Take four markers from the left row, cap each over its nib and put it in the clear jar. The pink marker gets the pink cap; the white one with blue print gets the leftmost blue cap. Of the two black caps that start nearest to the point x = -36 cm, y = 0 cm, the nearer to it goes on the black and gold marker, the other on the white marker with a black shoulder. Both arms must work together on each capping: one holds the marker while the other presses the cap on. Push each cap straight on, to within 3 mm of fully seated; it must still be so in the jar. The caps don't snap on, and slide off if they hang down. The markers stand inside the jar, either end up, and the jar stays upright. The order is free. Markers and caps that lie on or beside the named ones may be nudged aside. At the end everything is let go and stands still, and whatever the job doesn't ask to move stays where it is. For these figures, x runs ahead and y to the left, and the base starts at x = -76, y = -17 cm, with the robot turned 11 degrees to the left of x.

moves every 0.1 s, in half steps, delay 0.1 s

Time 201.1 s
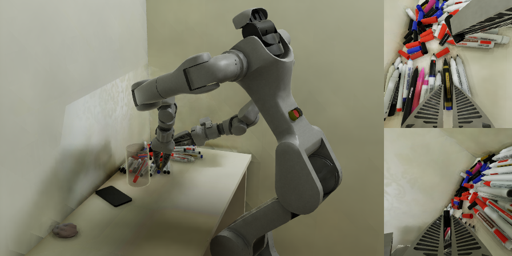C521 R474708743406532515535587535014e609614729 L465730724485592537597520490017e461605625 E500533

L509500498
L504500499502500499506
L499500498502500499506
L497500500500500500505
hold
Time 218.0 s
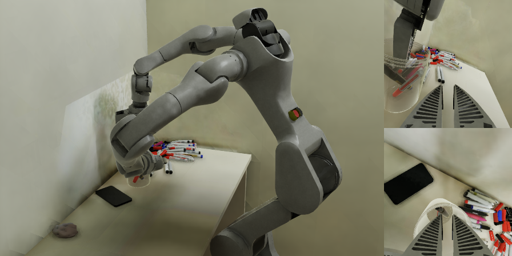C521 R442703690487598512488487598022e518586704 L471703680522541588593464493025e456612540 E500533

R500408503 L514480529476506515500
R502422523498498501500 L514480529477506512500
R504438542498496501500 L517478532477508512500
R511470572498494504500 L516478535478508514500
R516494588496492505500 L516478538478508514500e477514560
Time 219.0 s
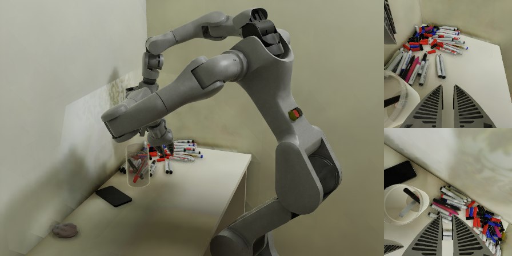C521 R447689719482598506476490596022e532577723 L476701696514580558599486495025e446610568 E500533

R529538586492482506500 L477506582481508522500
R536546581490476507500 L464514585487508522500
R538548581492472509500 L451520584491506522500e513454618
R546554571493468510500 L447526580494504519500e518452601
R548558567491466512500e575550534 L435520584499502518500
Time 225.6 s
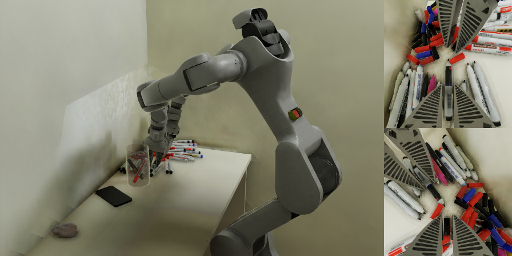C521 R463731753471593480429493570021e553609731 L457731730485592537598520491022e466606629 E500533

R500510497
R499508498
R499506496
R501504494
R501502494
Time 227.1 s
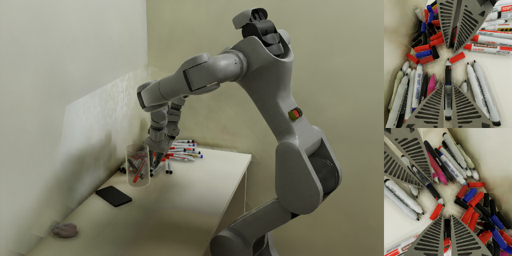C521 R463732753471593479428493569013e552612730 L457732730485592537598519491015e466606629 E500533

R502490499 L504480499
R502478503 L508462497
R504462509 L511440494502498499490
R504454509 L511426492503494498490
R500448510503504500490 L513436490510482493490
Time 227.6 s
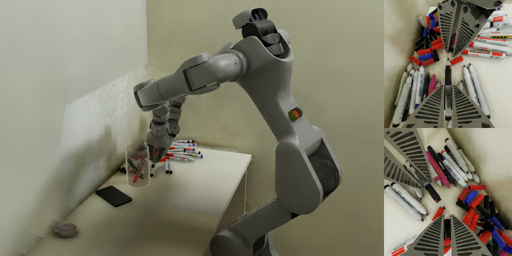C521 R464728752471593478428494569013e554607732 L459723730485591538598519493015e462606625 E500533

R499446508501506502490 L513454490513474488490
R495448506500510500490 L518482484517466482490
R494452505500516500490 L519492486520460480490
R486460501500522500490 L524504485520458477490e496576428
R482468499500528500490 L524506485522458476490e506574428
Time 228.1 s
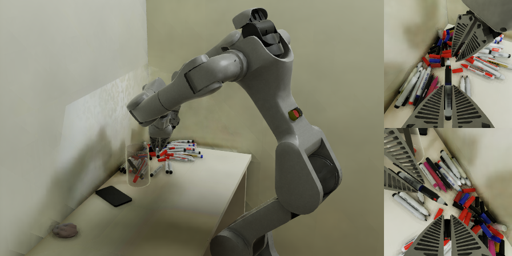C521 R463717751470594481434494575013e558597736 L462711729484587547597505523015e457617610 E500533

R478474497498530501490e509488506 L516502491526458475490
R479478496498532501490e507496502 L519508488529458476490
R486488495499534498490 L519512486529460476490
R486492491499532498490 L515510486529462476490
R478486487497532500490 L510510487532464476490
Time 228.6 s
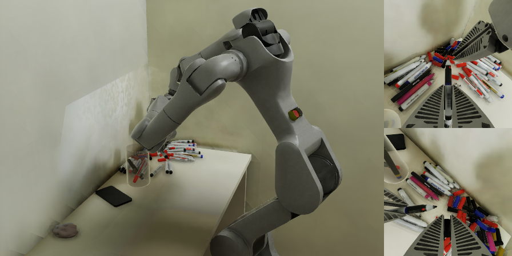C521 R458712750465593489456494590013e559593737 L464710728481576562581477553015e462635592 E500533

R475486484496532501490 L513510490535464476490
R473490478493530500490 L513512488536466475490
R474494472490528500490 L514510489536466475490
R469496466487526502490 L512512489538466477490e587560442
R466496461484526505490e491528492 L513510490538466477490e595556453
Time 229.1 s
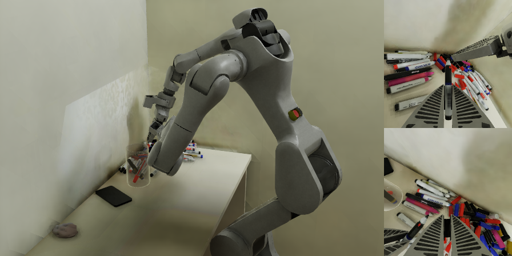C521 R450708744461592493481500598013e555594736 L464710726473558577555444562015e476650575 E500533

R467498452480518507490e495534494 L517514490538468474490
R474506449478512507490 L513510490538468474490
R473508448476508508490 L507510490534468479490
R466502445476506511490 L507508492531470482490
R475502446477504510490 L506504495524480485490
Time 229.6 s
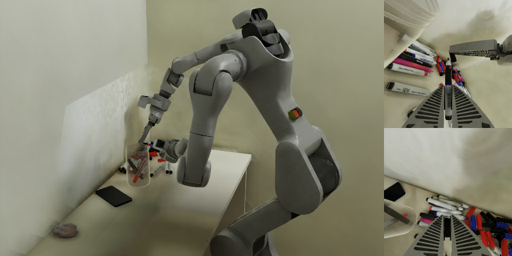C521 R440706731454587482493517598013e554600734 L465711724459538583526418551015e496660569 E500533

R484504452480502510490 L505502496516486491490
R492504466485502506490 L502500499506494495490
R496504475488502504490
R498500487492500503490 Le507502500
Le509502498
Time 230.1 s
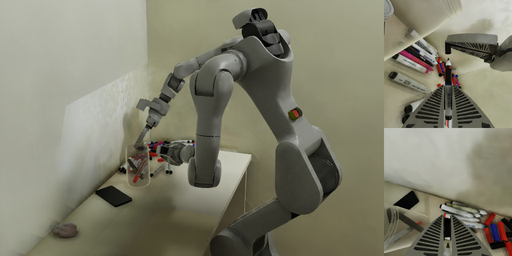C521 R437706721448581471492529595013e556604734 L466712723455534583517412545015e504662570 E500533

L504496502
R501502504 L501496502
R501502504 L500496503
hold
hold
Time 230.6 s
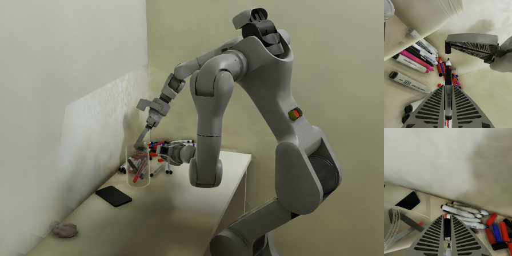C521 R437706721448580470492530595013e556605734 L466712723455533583517412545015e504662570 E500533

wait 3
R505500506
R510498510
R519502508
R527504502
R528504501
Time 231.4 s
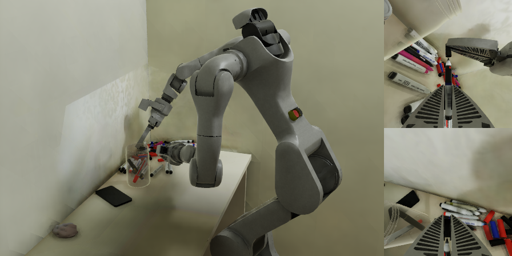C521 R440707722448580470492530595013e558605735 L466712724455533583517412544015e505662570 E500533

R527504502
R522504503
R520504503
R518504501
R516504501
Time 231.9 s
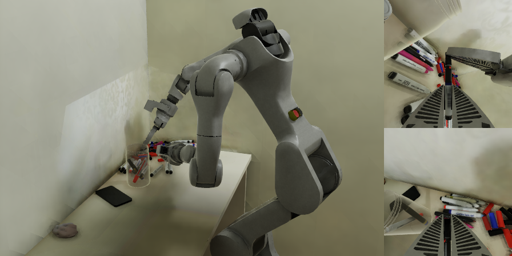C521 R446708723448580470492530595013e564604736 L466712724455533583517412544015e505662570 E500533

R513504500
R510504500
R507504500
R504504499
R504504499
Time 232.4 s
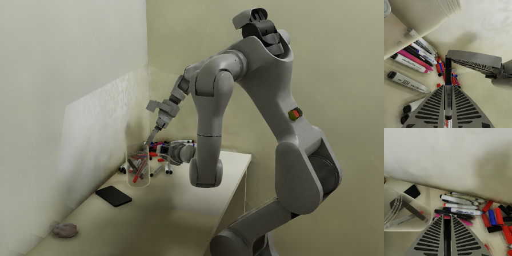C521 R447708723447580470492530595013e567604737 L466712724455533583517412544015e505662570 E500533

R504504499
R504504499
R504504499
R504502499
R504502499
R504502499
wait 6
R500502500502500499520
R499502498502500499520
R507496492498504494517 L500496487497506510490
R511486484496506491500 L506494478494512519490
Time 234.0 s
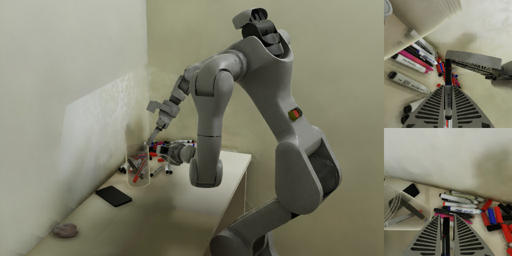C521 R449709723449581471493529595029e566604737 L466711723455533583518412545015e504662569 E500533

R514478479493506488500 L513494470491518524490
R516476478493506488500 L516496468490522527490
R520474473495506486500 L512494463491524532490
R522472469494506485500 L513492460494526535490
R526470465495504484500 L510488457496528541490
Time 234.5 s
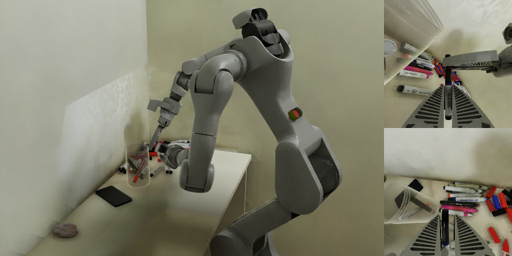C521 R455706717457585470503534594030e565601738 L467709716461529588545423545015e497659560 E500533

R528468461497504482500 L511488454498528544490
R529468458498504481500 L508488454500526543490
R526468458500502480500e476490495 L505486456504526542490
R524470459503500480500e472490493 L504488459507524540490e486482471
R530480460503502480500 L502490463508520537490e493488480
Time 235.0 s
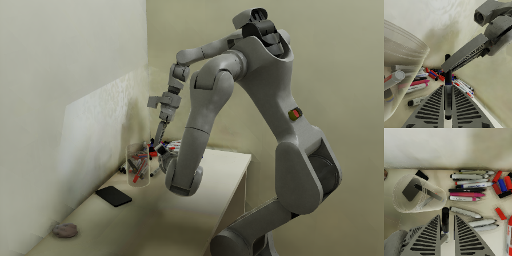C521 R463700708471591470512534593030e560596737 L469704706474515595579446530015e488653549 E500533

R523478468505502484500 L503494468510518530490
R517476470506500485500 L502492473510516527490
R514478472506500485500 L499490478511512524490
R511480474505502486500 L500488483510512520490
R500484487502500493500 L501494492506508511490
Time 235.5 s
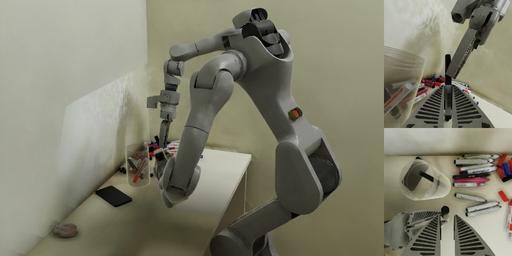C521 R471696700486596474519528594030e554593736 L470701699485501599593466515015e487651548 E500533

R493490498 L500496500
R494494499 L504496505
R494494499 L505496504
R494494499 L505498504
R494496499 L504498502
R496496498 L504498502
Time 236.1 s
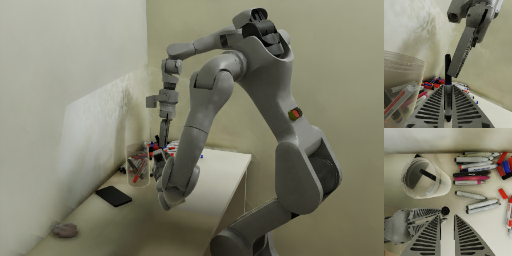C521 R471695700488596475519527594030e552591735 L470701698487499599594469512015e486651548 E500533

R497498500
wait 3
R498500497
R496500495
R496500495500502500470
R497500500500502500470
R500500500500500500486
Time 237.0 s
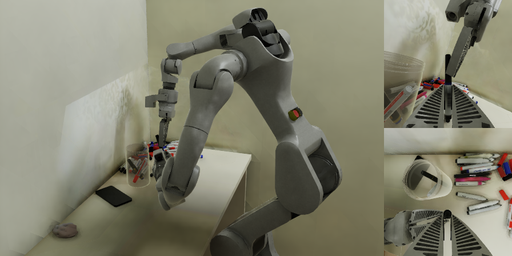C521 R470695699487596475519527594015e551591735 L470700698487499599594469512015e486651548 E500533

R500500500500500500486
R500500500500500500486
L500500500500500500516
L500500500500500500516
L500502500500500500515
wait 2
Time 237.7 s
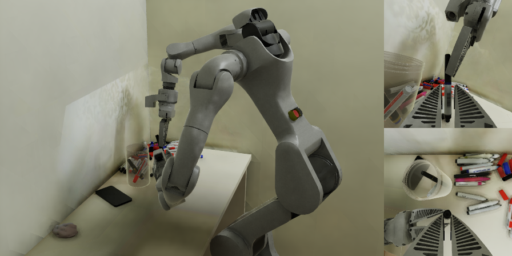C521 R470695699487596475519527594015e551591735 L470700698487499599594469512028e486651548 E500533

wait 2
R496486508 L500500480
R490472517 L503498460
R484440509501494504490 L505502446
R482414496503486510490 L502502446
R481394482504480515490 L499502466
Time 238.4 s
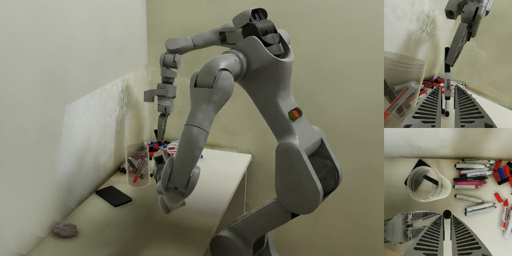C521 R468687701486596476516526595015e551587735 L472700691488499599595470511028e486649544 E500533

R483390478505478516490 L496502485
R467404470506478518490 L495500496
R455422464507478520490 L495500496
R444452455508478517490e471472484 L495500496
R438476451506478515490e458480477 L495500496
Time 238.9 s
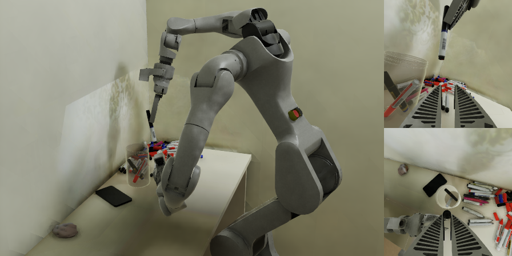C521 R459664693476594476495523597014e550578735 L472700689488499599595469511028e486648542 E500533

R440500453504482512490 L496500498
R448516457503484508490
R468544471503490500490
R484560482499494496490
R492568493500496493490
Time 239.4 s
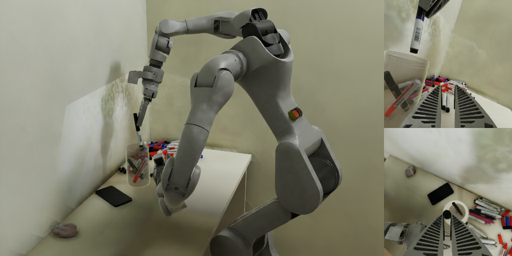C521 R447667684473593476480519596014e540578729 L471701688487499599594469512028e487648542 E500533

R498570497498498491490e473520480
R500572497500498490490e474518479
R492564499501498494490
R492566496500498493490
R496570498498498491490
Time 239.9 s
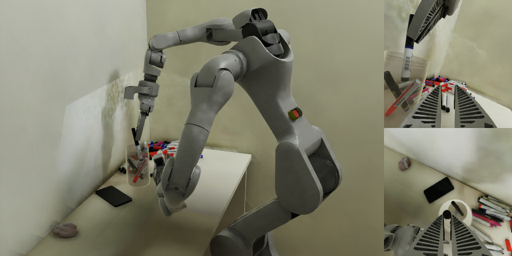C521 R445683684479595475479521596014e534585724 L471701688487499599594469512029e487648542 E500533

R496566498500498493490
R498562497501500494490
R498556497e483518480
R496552498500500497490e487516482
R493542498
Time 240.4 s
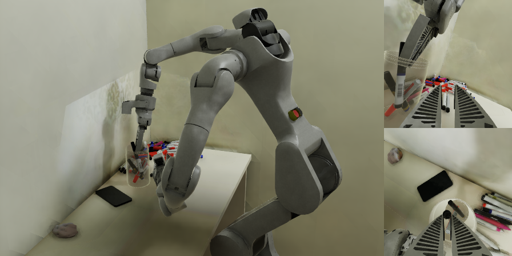C521 R444698684483595475480521596014e529592719 L471701688487499599594469512029e487648542 E500533

R496542498
R502542499
R500536500
R500522500
R500510500
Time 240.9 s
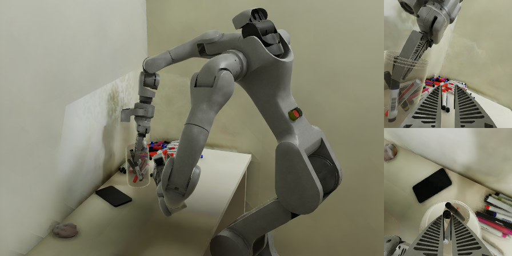C521 R443706684484595475480521596014e527596717 L471701688487499599594469512029e487648542 E500533

R501504502
R501504502
R501504502
R501504502
R501504502
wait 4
R498500501500500500514 L502496506493502500496
R498498501500500500507 L506492511486506501500
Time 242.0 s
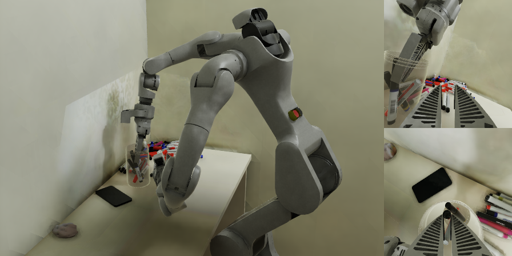C521 R443707684484595475480521596015e527596716 L471700689487500599594469512028e486647541 E500533

R498478501500500500506 L510490517476510501500
R498460501 L510486523468512501500
R497430502 L508482524468512501500
R499414506 L510482523470514503500
R499408516501498502500 L510484523470512503500
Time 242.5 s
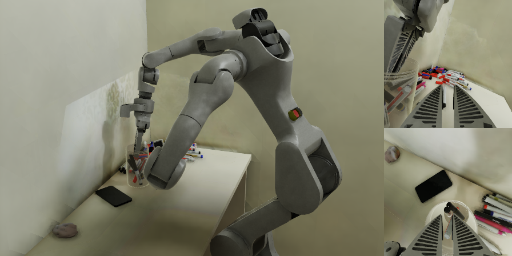C521 R443699684484596475480521596021e527592717 L475698694496522597595470511025e475636537 E500533

R501408524503496500500 L505482524470512503500
R507434550511492502505 L507480522471512502500
R511458577520490503505 L504478525472512503500
R529494596527486502500e529456526 L502480526474512505500
R539516606530482503500e538464534 L500478527474512505500
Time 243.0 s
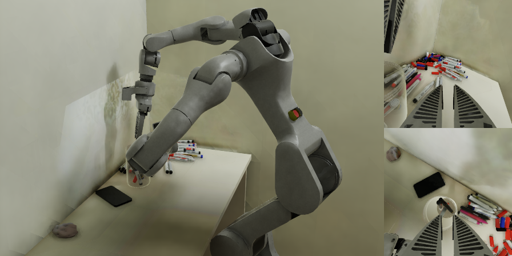C521 R446685697485598484473511596024e530581721 L478696699506547588596472509025e464628542 E500533

R531516607529482506500 L499476528474512505500
R527516605526484505500 L497476532472512506500
R523518608524484505500 L490480537468514507500e459502616
R522520606522486503500 L488482541464516509500e455486644
R521522604521488504500 L478484547467516512500
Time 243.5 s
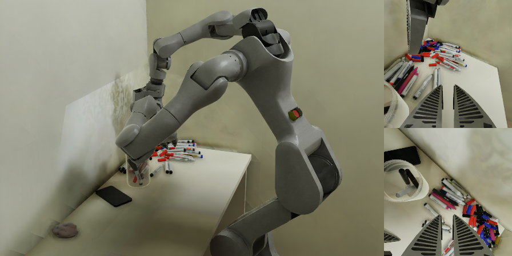C521 R454691725482598506459487590025e539577728 L479694704514570570597476506025e455625562 E500533

R520524603518490504500 L467490550468516517500
R518526604514492505500 L452504549470514520500
R517526605511492504500e540524523 L443512551472516523500e480398643
R517530605510494503500e537532520 L423526551476516528500e490388630
R519538606507496502500 L396524558481514534500
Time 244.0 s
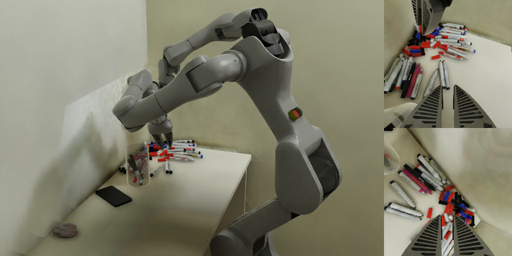C521 R458698753478596519451472583025e548579733 L471701712511589545599490497025e449612597 E500533

R519540606507498502500 L403534553485512534500
R515538606505498504500 L411542547487512532500
R514544605507498502500 L423550538488512527500e551444597
R514552602507496502500 L437550533487512522500e568458597
R509568571508496501500 L449542529489508518500
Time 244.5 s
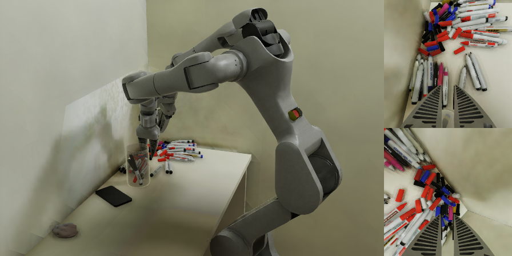C521 R461707780474593525450465579025e552588735 L451716720492595530598513485025e456596622 E500533

R504582545510496503500 L475544516487506512500
R500568520507496502500e498562487 L488538504489504508500
R500548510504496499500e500548490 L491526504492504506500
R505526504 L494514502495502504500
R504512499 L497504502
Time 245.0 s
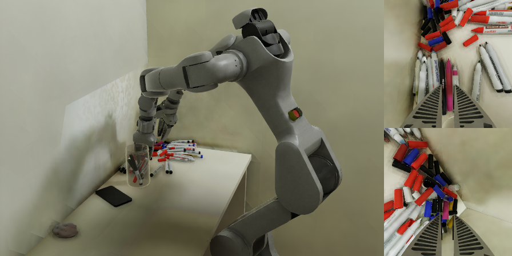C521 R462721790472591530447459575025e552601733 L445726722486597522596519480025e471595636 E500533

L496500501
L493500498
R496498498 L494500499
R496498498 L494500499
L494500499
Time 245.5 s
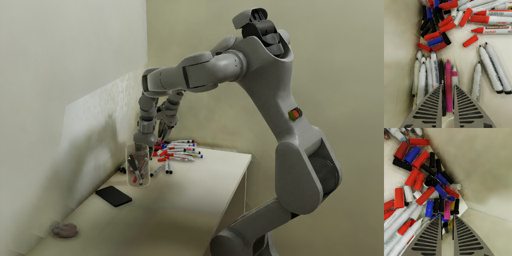C521 R462722790472591530447460575025e552602733 L445726722486597521596519480025e473596637 E500533

hold
hold
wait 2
R500502500500502500500 L502508499501498502489
R502506499500504500500 L502516496501494502489
R503508500 L506518495499496498494
